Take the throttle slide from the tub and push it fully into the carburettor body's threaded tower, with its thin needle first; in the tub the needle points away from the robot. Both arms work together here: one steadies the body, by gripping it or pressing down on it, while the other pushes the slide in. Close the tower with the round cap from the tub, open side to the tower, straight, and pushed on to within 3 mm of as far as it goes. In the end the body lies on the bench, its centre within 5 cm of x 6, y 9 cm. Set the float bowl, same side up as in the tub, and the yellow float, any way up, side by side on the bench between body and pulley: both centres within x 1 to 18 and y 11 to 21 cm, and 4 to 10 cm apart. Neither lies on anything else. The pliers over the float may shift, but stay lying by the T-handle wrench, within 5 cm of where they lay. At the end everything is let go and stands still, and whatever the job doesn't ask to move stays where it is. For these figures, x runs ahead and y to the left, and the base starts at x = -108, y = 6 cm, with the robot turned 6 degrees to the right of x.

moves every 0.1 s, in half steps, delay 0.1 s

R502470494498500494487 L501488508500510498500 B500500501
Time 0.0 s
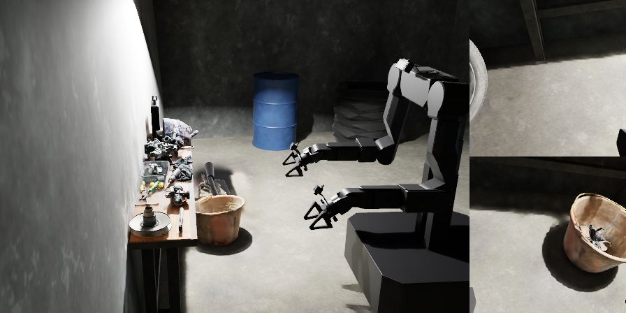C520 R557711784415553506495481598099e674686796 L565710648416553489494512599099e683686647

R503440486495498488487 L503472520498522498500
R493402482494498496494 L501456516498526500500
R484418493 L500464500496516502500
R486422493496498502487 L498466502496514502491
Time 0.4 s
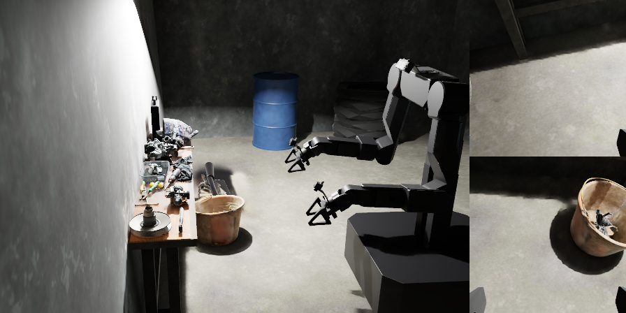C520 R559704781421562504493485599086e673685796 L566707652417556500507511599099e683685644

R499428490495498490487 L501466520498522500491
R491402491496500496494 L499454518496526502495
R484418493 L496462504496516502500
R491426491496498502487 L492460505496516502495
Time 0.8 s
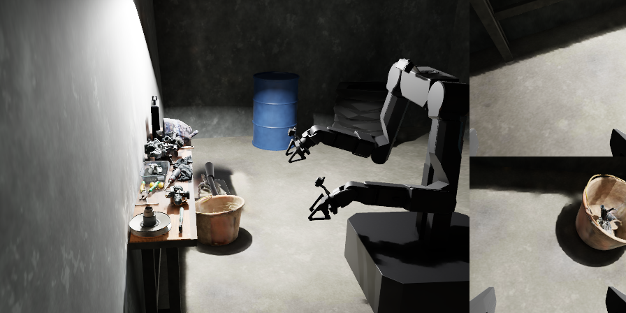C520 R559692779426568501491488599073e667685796 L568704655420559511521511597089e683683638

R503430488495498490487 L497458520498524500495
R493404488496500496494 L497450514496526502500
R484420493 L494460504496516504500
R493430490496498500487 L493464508496516502495
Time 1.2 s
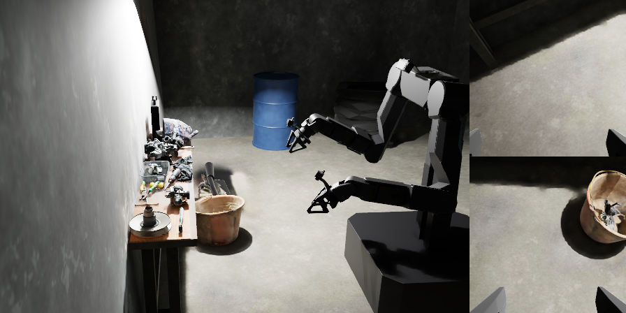C520 R560680777432573499489491599059e660683796 L568698658423560522535511593084e681680632

R503434486493498490487 L501464520498524500495
R491404485494500496493 L497454516496526502500
R489424489 L494464502496514502500
R493434486496498500487e427392662 L493466508498516502495
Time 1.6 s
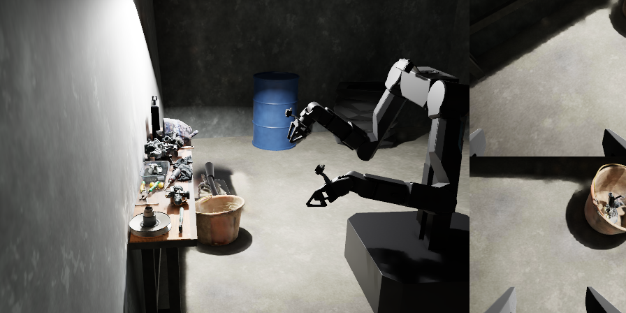C520 R559667775437578496490496599045e648673803 L569693661428562532549511587079e677677627

R505438482497496490487 L503466520498524498495
R501414508515494489494e382264711 L499460512494524500500
R500430500512494499500e421336605 L494466504498514502500
R501470490512492505500 L497466512498522500494
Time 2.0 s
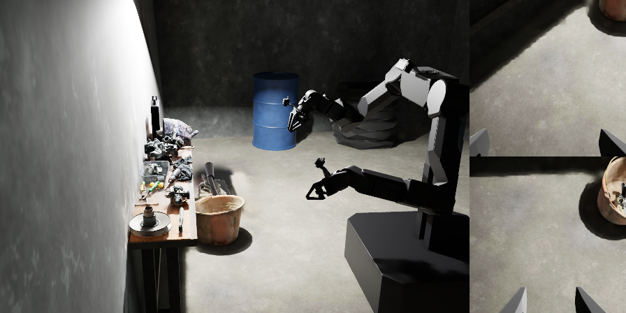C520 R559656774443582492490503599032e635651827 L570688664435563541560510579074e674674623

R513516481502494496500 L506458526498534496494
R509512489 L497448516494536496492
R507508490e491466515 L497448516494536496495
R507508490e489458519 L499456516494536494492
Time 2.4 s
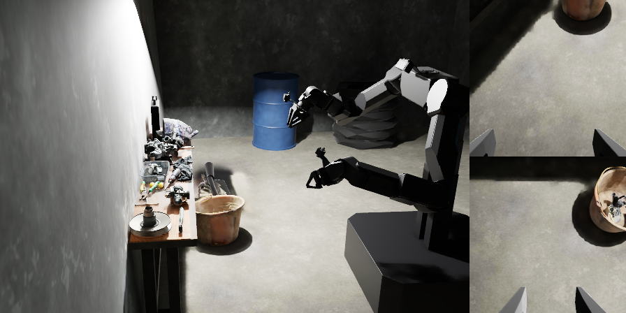C520 R560655772443582493488501599032e632643831 L572679671449565556578508562064e666668618

R500492504506498502500 L501458520494536494495
R494486504 L499458516494534494492
R498496498e491460517 L501456518496536494495
Re487450519 L499462512494532494492
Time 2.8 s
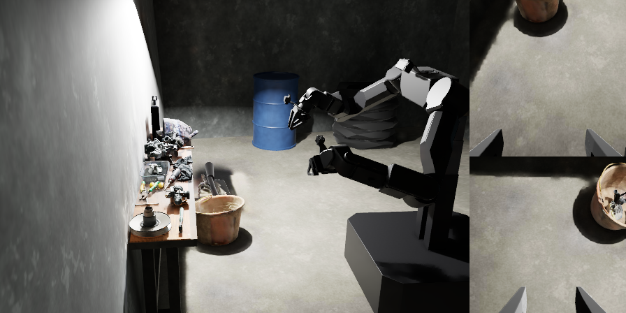C520 R560656772444582492488501599032e631639832 L574670678470567568593505537054e654658614

R502496506 L497468508494526494495
R502504504 L498476506494520496500
R504508498 L496490498496510496500e475450478
R504508498e491458513 L498490498498508496495e479450477
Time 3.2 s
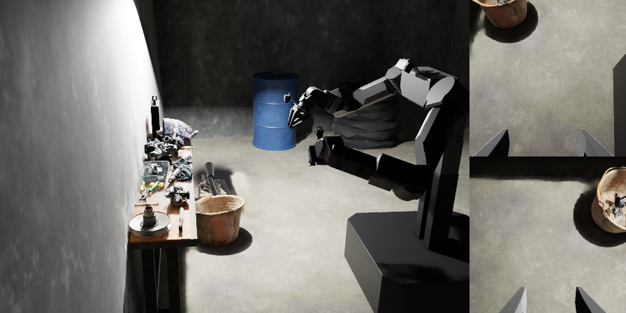C520 R560655772443582493487500599032e629634834 L575663682485569571598503518047e644649612

Re489450515 L501492490494510496495
R495490510 L496484498496510498500
R498494502 L496486502498508498500
L498486504498508498500
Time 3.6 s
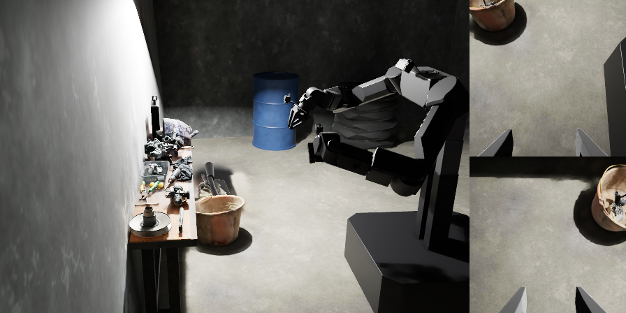C520 R560655772443582493487499599032e628630836 L576661682491570571599501511042e640642610

Re491468507 L500486506498510498500e479456491
Re491464509 L498486506500510498500e479454491
R498494506 L497492492
L495500486
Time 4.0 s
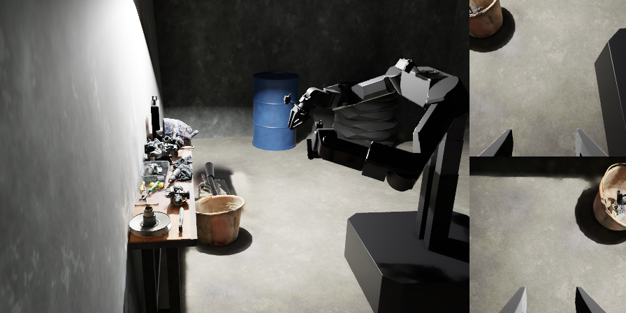C520 R560655772443582493487500599032e627627836 L576659685498570571600501503042e636637609

L497502488
L497500490
L497500490
L498498494
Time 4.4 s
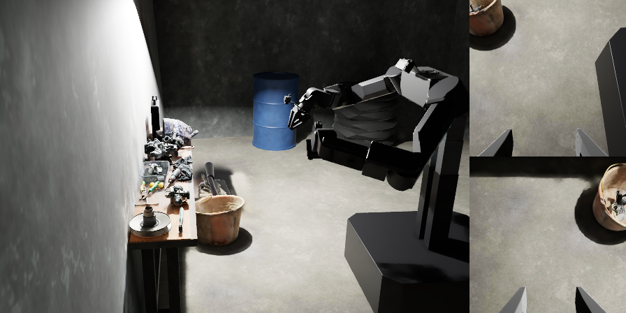C520 R560655772443582493487500599032e627626836 L576659684498571571600500503042e636636609

L498496496
hold
hold
hold
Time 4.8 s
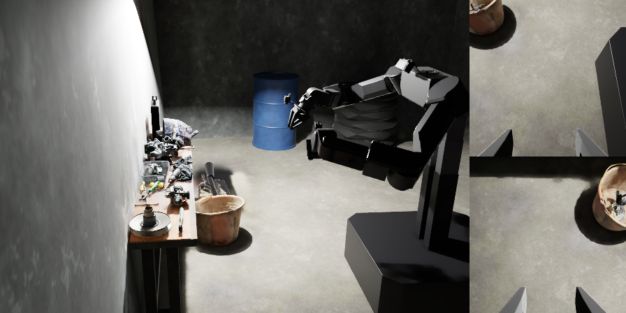C520 R560655772443582493487500599032e627626836 L576659683498571571600500503042e636636609

B505501501
B510502501
B515503501
B518504502
B520504502
B520505502
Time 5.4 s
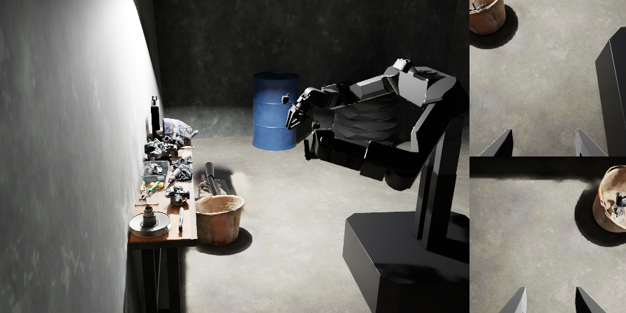C520 R557655771443582493487500599032e624626836 L573659682497571571600500504042e634636608

B520505502
B520505502
B520505502
B520504502
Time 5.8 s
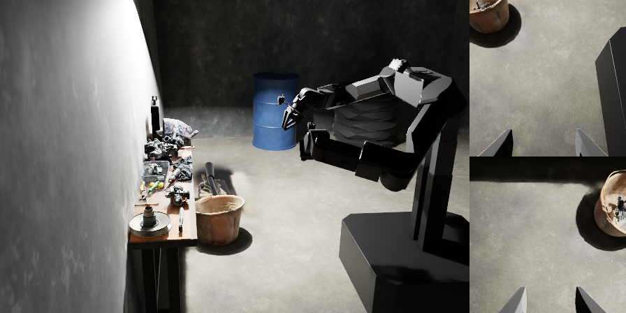C520 R552655769443582493487500599032e619626834 L568659681497571571600500504042e629636606

B520504502
B520504501
B520505501
B520505502
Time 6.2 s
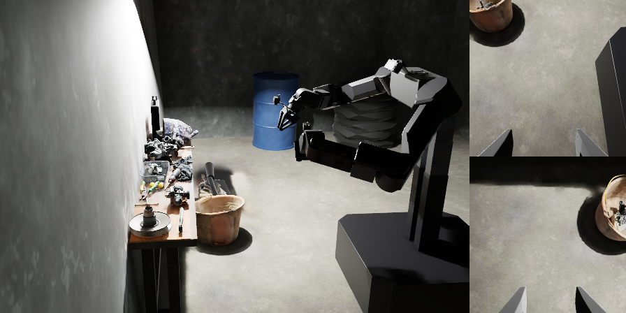C520 R548655768443582492487500599032e614626833 L564659679497571571600500504042e625636605

B520505502
B520505502
B520505502
B520505502
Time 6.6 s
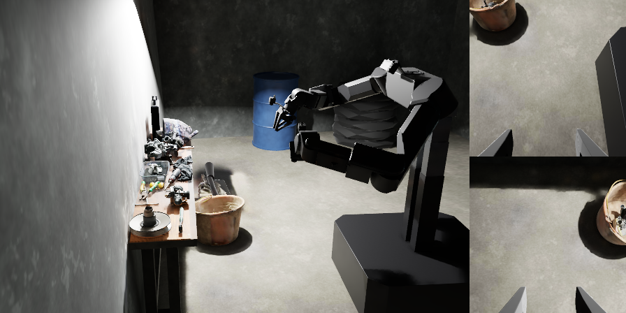C520 R543655766443582492486500599032e609626831 L559659677497571571600500505042e621636603

B520504502
B520504502
B520504502
B520505501
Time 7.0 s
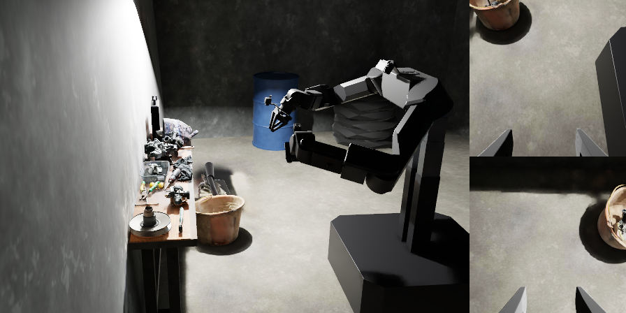C520 R538655764443582492486500599032e603626830 L555659675496571571600500505042e616636602

B520505501
B520505502
B520505502
B520505502
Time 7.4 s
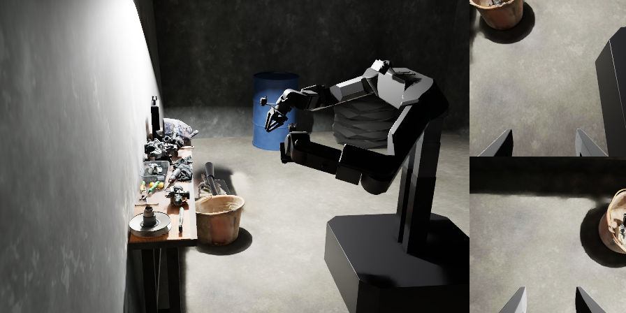C520 R533655762443582492486500599032e599626828 L550659674496571571600500505042e612636600

B520505502
B520504502
B520504502
B520504502
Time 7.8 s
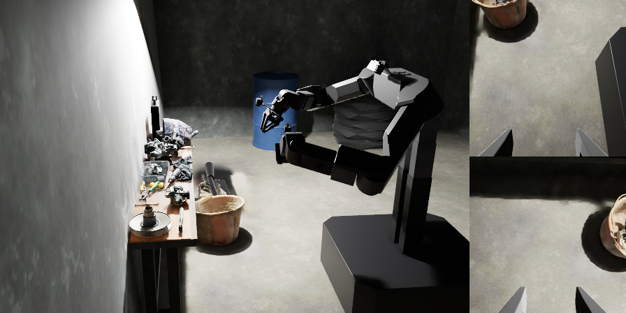C520 R528655760443582492485500599032e593626826 L546659672496571571600500506042e608636599

B520505501
B520505501
B520505502
B520505502
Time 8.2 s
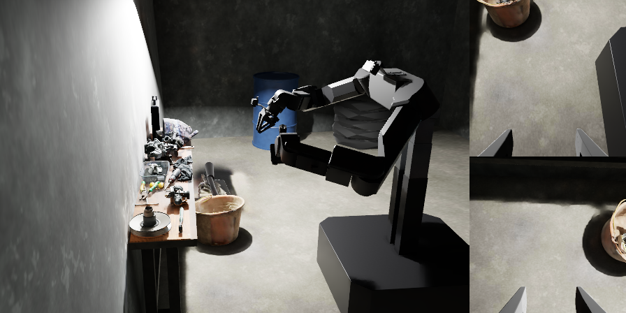C520 R523655759443582492485500599032e588626825 L541659670496571571600500506042e603636597

B520505502
B520505502
B520505502
B521504502
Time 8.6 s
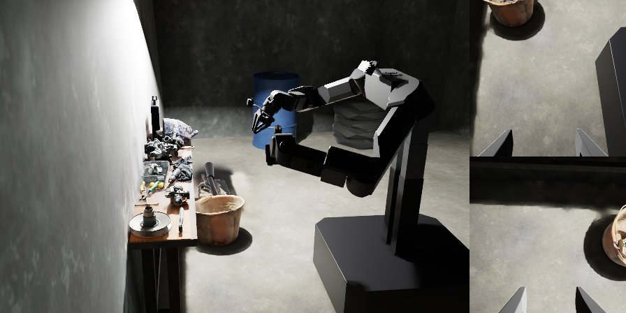C520 R518655757443582491485500599032e583626823 L537659668495571571600500506042e599636596

B521504501
B521504501
B520505502
B520505502
